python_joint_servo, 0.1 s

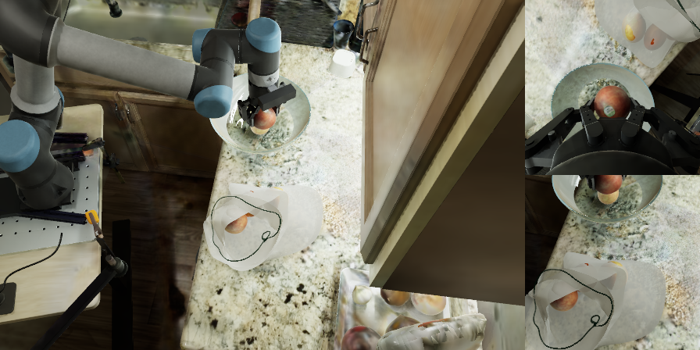R joints -191 -69 91 -112 -90 59, 629 12 153, -1 0 -100, -94 -33 1, 65. Camera 490 -757 1121, 9 52 -85, 98 -18 0
arm.servo_j([-3.337, -1.204, 1.594, -1.955, -1.573, 1.037])
arm.gripper.move(0.065)

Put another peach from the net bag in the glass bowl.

arm.servo_j([-3.327, -1.199, 1.588, -1.958, -1.573, 1.045])
